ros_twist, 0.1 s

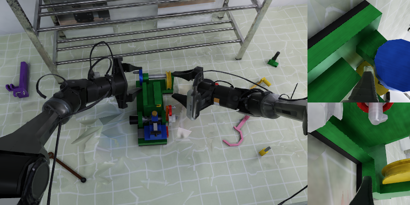R 474 -66 65, 60 73 -33, 51 -3 86, 69. L 497 53 86, 48 -70 -53, 72 -3 70, 60. Camera 92 59 676, 47 -7 -88, -14 -99 0

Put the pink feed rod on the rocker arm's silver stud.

right_twist: {linear: {x: -0.011, y: -0.093, z: 0.030}, angular: {x: -0.05, y: 0.03, z: -0.21}}
right_gripper: {position: 0.068}
left_twist: {linear: {x: -0.057, y: 0.043, z: 0.045}, angular: {x: 0.11, y: -0.14, z: -0.11}}
left_gripper: {position: 0.059}
